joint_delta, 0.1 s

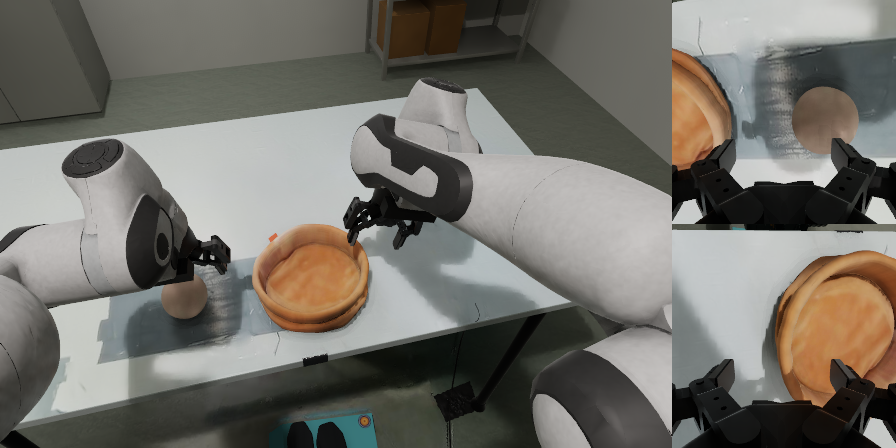R joints 10 36 -8 -80 22 113 134, 707 -149 109, -5 27 -96, 10 96 26, 85. L joints 14 25 -20 -101 2 136 136, 700 183 126, 19 -13 -97, 11 99 -11, 85. Camera 198 46 756, 66 -15 -74, -23 -97 0

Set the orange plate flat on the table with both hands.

L448528515557542447432501
